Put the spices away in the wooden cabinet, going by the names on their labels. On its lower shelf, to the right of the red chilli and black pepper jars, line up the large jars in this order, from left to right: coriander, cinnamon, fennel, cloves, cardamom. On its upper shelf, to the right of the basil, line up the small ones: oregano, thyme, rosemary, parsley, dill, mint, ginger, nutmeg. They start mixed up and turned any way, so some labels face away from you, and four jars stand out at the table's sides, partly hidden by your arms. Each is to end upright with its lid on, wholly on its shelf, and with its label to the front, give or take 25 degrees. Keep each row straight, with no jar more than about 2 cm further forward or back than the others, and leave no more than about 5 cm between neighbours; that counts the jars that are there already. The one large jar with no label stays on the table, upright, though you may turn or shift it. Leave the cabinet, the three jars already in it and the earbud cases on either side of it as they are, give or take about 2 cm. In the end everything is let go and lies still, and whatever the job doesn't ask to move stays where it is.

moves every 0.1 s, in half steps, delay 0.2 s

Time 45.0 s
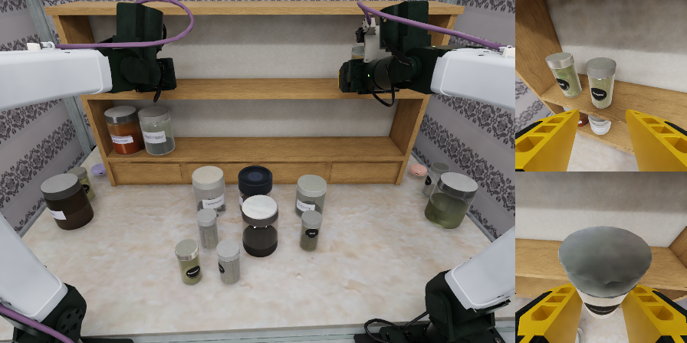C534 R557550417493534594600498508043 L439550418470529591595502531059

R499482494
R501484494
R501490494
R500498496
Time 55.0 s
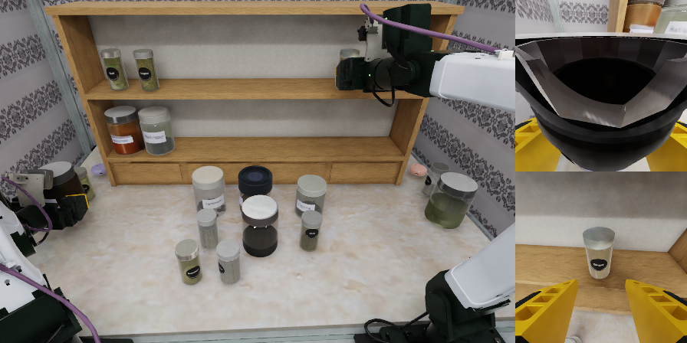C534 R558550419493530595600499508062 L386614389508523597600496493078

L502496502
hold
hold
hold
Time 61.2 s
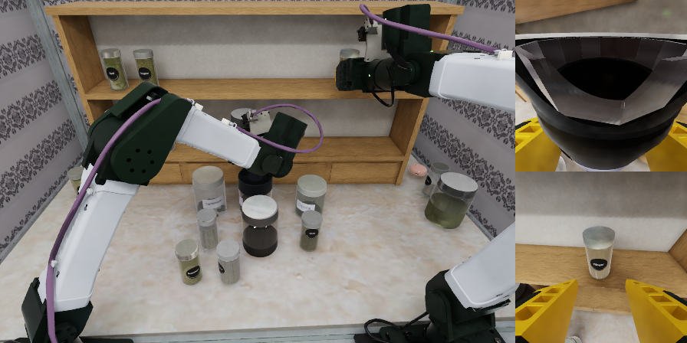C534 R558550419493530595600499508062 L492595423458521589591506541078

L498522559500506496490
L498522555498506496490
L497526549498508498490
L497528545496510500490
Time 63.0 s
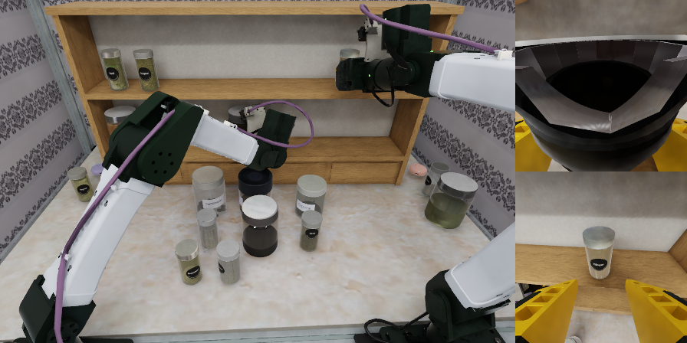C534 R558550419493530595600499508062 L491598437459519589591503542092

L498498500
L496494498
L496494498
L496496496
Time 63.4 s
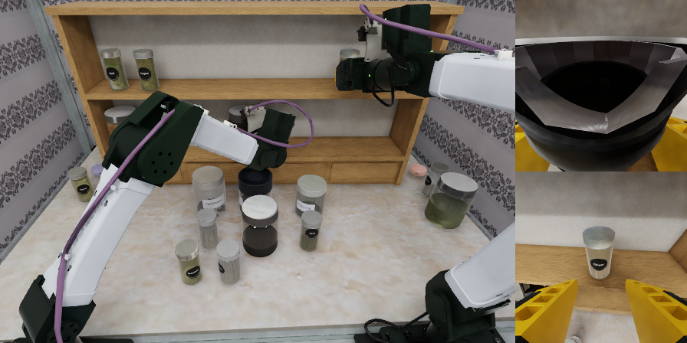C534 R558550419493530595600499508062 L491598437460520590592502540092

L494496497
L494496497
L494496497
L494496497
L494498497
L496498496
L498500496
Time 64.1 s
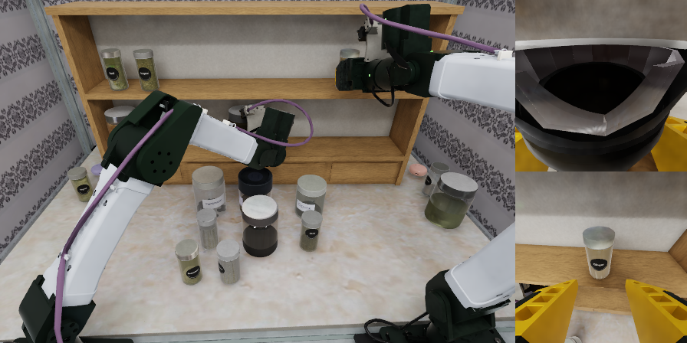C534 R558550419493530595600499508062 L491597438461520590592502539092

L498502496
L498502496
hold
hold
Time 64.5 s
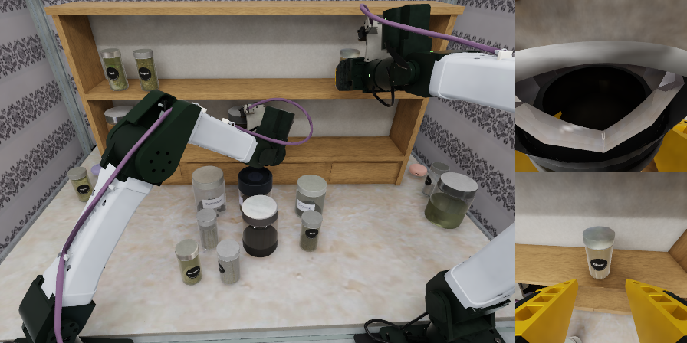C534 R558550419493530595600499508062 L491597438461520590592502539092

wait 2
R522520478490502499500 L506492483
R544538457482504498500 L515482468502498498500
R570556438476508499500 L518474460
R592568424474514499500 L520470458506500495500
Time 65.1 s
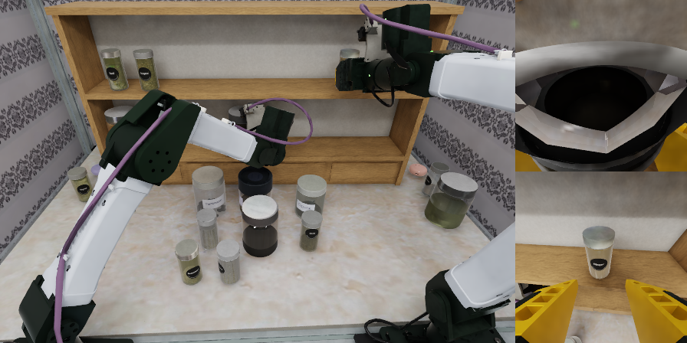C534 R558551419493531595600499508062 L491597437461521590592503540092

R584568437476514499500 L524472457506500495500
R566564455480512500500 L522476457506500495500
R535554474484506500500 L519476454506498495500
R516546478486502499500 L519476448504496496500
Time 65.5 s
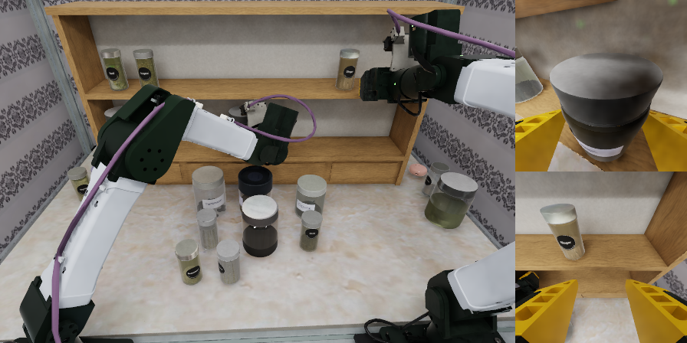C534 R571555412501537593600499500062 L491593433460521589592503540092

R504532479490498499500 L523474431504496496500
R502526482492498499500 L527478417502496496500
R502526482492498499500 L542492387497506494474
R504526481492498499500 L558502365495514492474
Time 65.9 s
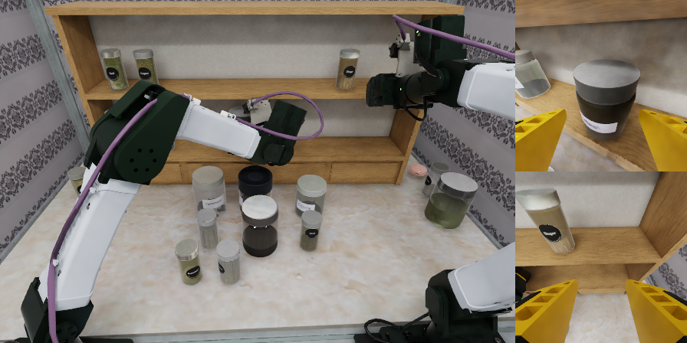C534 R575558411503541591600499497062 L494589425460520589591501541092

R504522483494498499500 L566516350491524493487
R505512487 L572522345491528495500
R503502494 L566530346490528497500
L562534349488528499500
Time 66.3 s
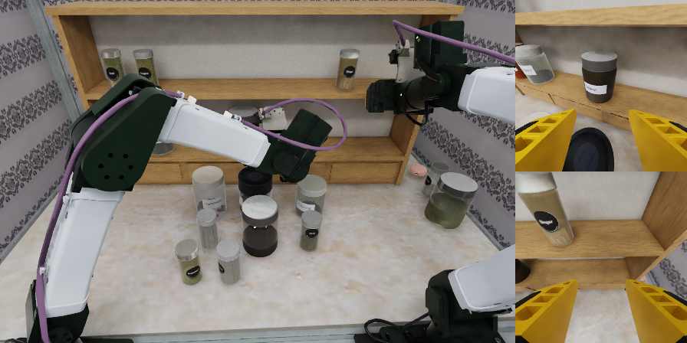C534 R575561409503544590600499497062 L504588404470524592595499531067

L565542350486528501500
L565552352487530505500
L566552362488530501500
L565548370490528497500
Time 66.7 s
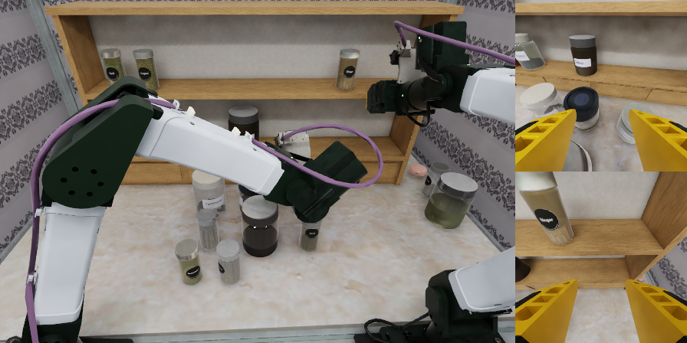C534 R575561408502544590600499498062 L516591380487530595599499513067

L565568394493524491500
L565590415496520484500
L547624449497512492500
L531654473498506498500
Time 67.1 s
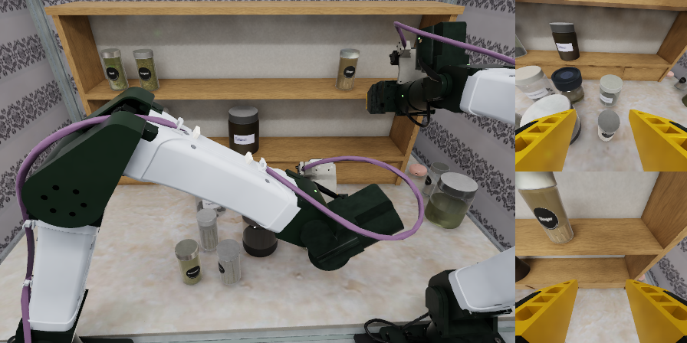C534 R575562408502544590600499498062 L527594360504533594600495498067

L508648485497504510500
L493628487496504519500
L495584488498502514500
L503554492499502508500
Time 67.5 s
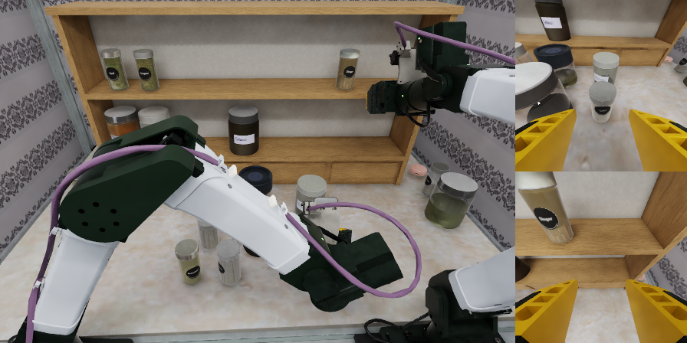C534 R575562408502544590600499498062 L529612356506534594600498494067

L505542491
L505540491
L505540491
L505540491
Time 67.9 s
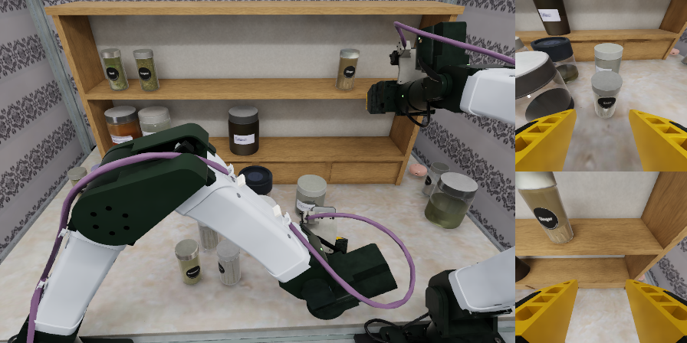C534 R575562408502544590600499498062 L528615356505534594600501494067

L503536492
L503522492
L503506494
L504500496
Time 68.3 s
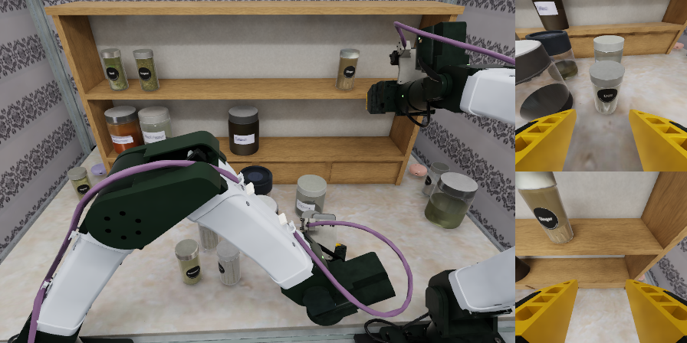C534 R575562408502544590600499498062 L528620356504535594600503494067

hold
hold
hold
L515494512504504496500
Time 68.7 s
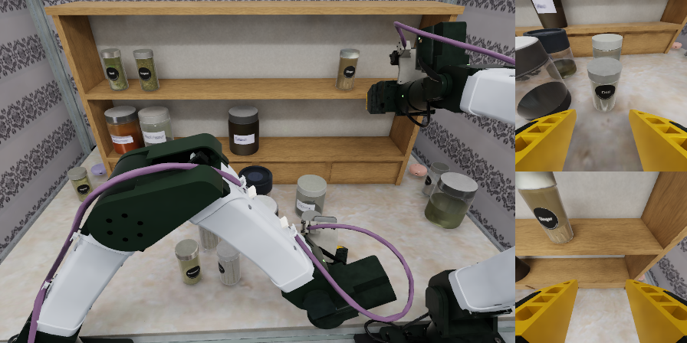C534 R575562408502544590600499498062 L529620355505535594600502494067

L533490523507508489500
L530496537509508491500
L523502548510508495500
L510510555508504499500
L504514556508502501500
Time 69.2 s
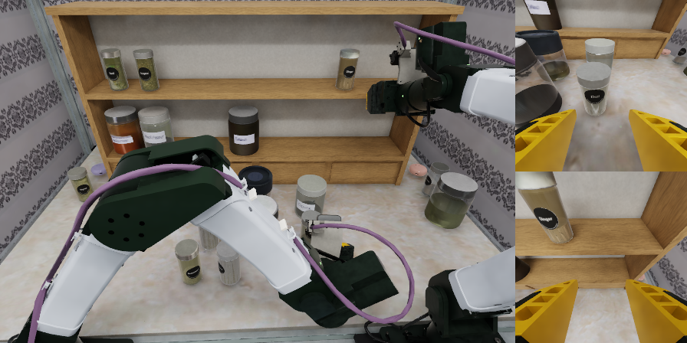C534 R575562408502544590600499498062 L533619357510531594599497490067

L503514550506502503500
L503514544504502504500
L494518537501500508500
L485524534499500510500
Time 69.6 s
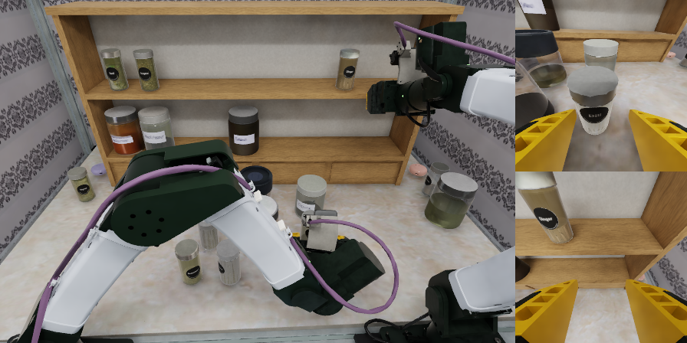C534 R575562408502544590600499498062 L533622364510528596600498491067

L488520523499500510500
L492516515499500506500
L497508508
L499504508
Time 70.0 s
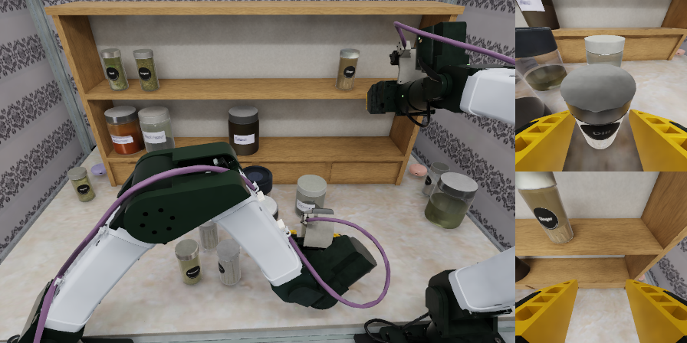C534 R575562408502544590600499498062 L531625368508528596600501492067

L499504508498502502460
L499504508498502502460
L499504508498502502460
L499504506498500502460
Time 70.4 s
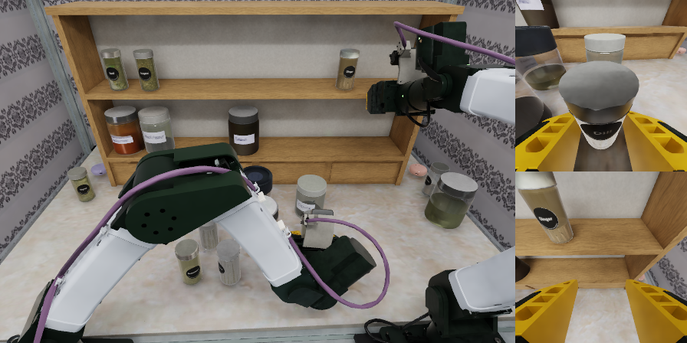C534 R575562408502544590600499498062 L531625368508528596600501492047

L498502504498500502460
L498502500500500502460
L493472495499500508490
L487440489498500514490
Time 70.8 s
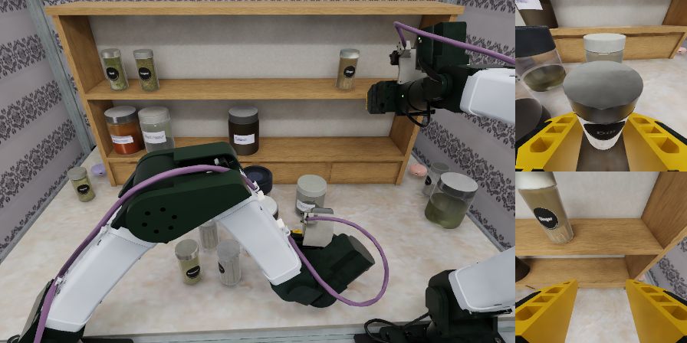C534 R575562408502544590600499498062 L531625369508528596600501491043

L487396489498500514490
L493352491497502510490
L504312500502502498490
L513288507503504490490
L503286532505506487490
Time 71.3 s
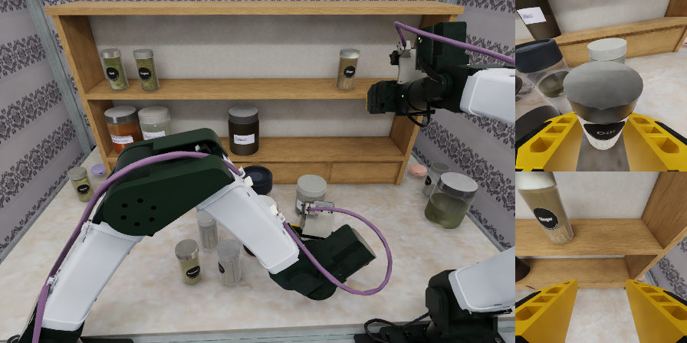C534 R575561408502544590600499498062 L529618368506532594599511490043

L488294556505506491490
L468310576504502496490
L461316585
L460330581500502500490
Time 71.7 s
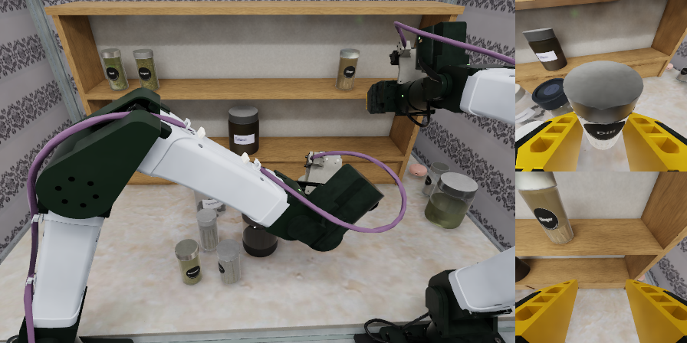C534 R575561408502544590600499498062 L529593374510532594599508487043

L462340576500504502490
L462340574500504500490
L460336575500504498490
L461324571503502492490
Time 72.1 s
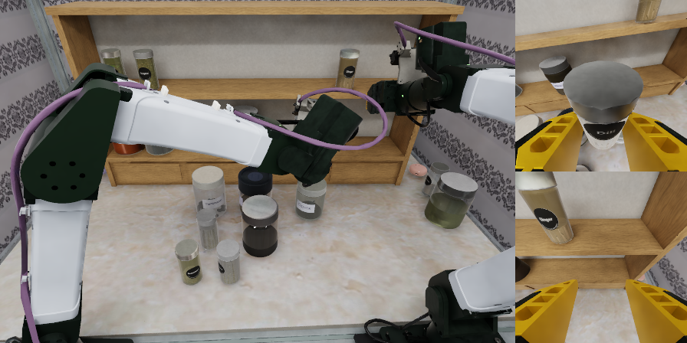C534 R575561408502544590600499498062 L524576391506534594599510489043

L465322566507502487490
L477358563510500485490
L489402564511502487490
L498468557505500493490
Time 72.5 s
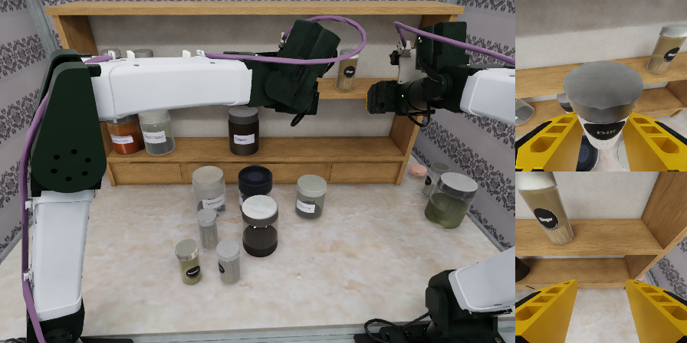C534 R575561408502544590600499498062 L517552405506532594599505492043

L501506550500498500490
L503498528
L505470510505500493490
L504444496509502489490
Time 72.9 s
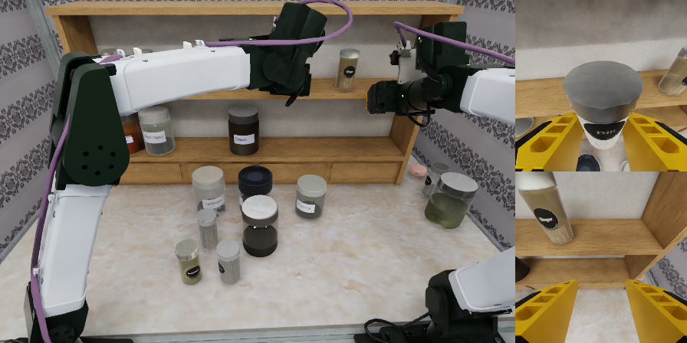C534 R575561408502544590600499498062 L515552416504533594600506494043

L501432492512500485490
L501434492512500485490
L501436492511500487490
L501440492511500487490
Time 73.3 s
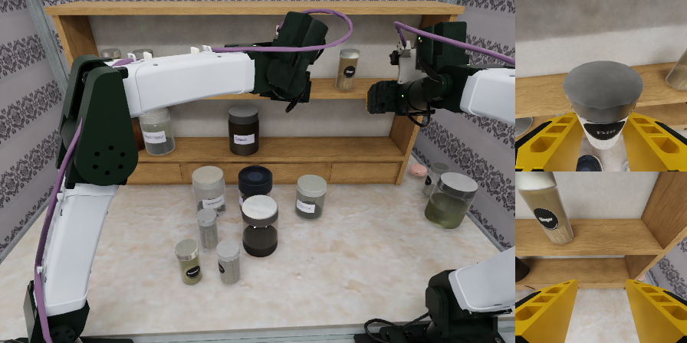C534 R575561408502544590600499498062 L516555417503534594599508494043

L497450494509500489490
L495472494505500493490
L495478494503500494490
L495478494504500496490
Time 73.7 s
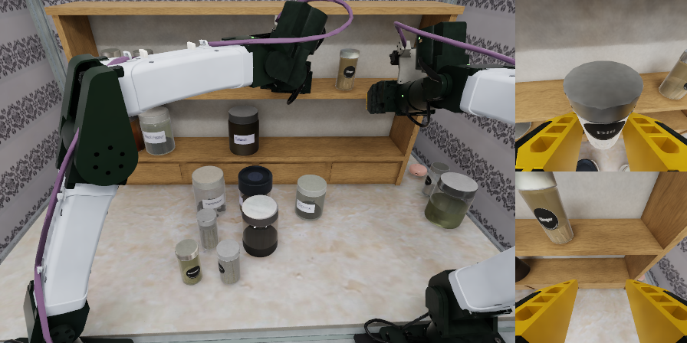C534 R575561408502544590600499498062 L516550417504532595600504494043

L495478494504500496490
L495480494
L498486496
L500492498
hold
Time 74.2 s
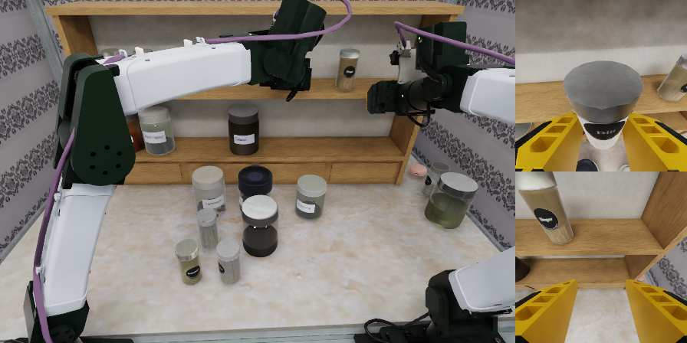C534 R575561408502544590600499498062 L515548417505531595600503494043

L502506502
L502506502
L502506502
L502506502
L502506502
L502506502
L502506502
L502506502
L503512532500502498490
L505516562502504498490
R493488493514508502532 L508536574
R490476485531514505532 L507564584
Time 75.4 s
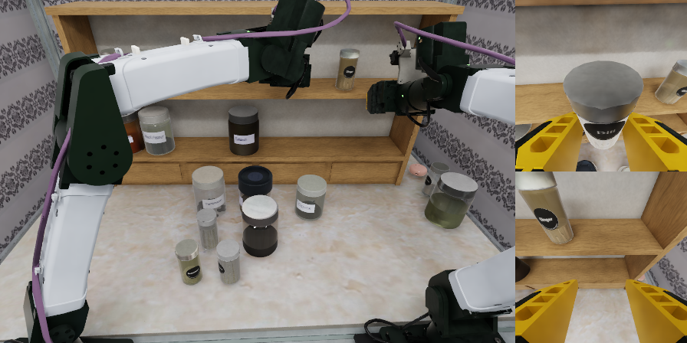C534 R575561408502544590600499498062 L515546416505529595600502494043

R468502465535516508516 L510590577493502509490
R447522451537514510500 L517598569489504511490
R428554445530512513500 L520586556487506511490
R424576446524512514500 L515566551489504511490
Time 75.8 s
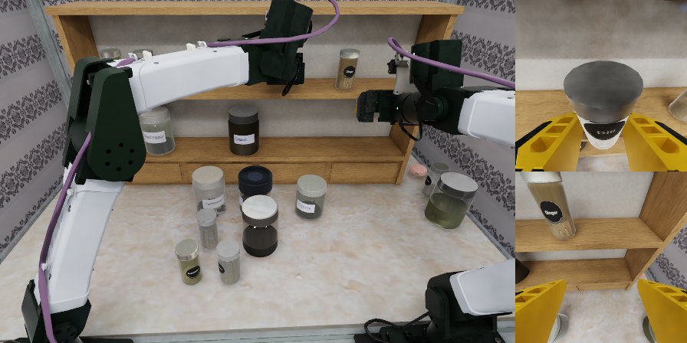C534 R572565404505536593600500495093 L514550427505527596600499495043

R418578446520510514500 L513542543495502507490
R413574443520508516500 L510540537495502507490
R420564450518504516500 L505538526493502509490
R429568457514500515500 L502530520495502507490
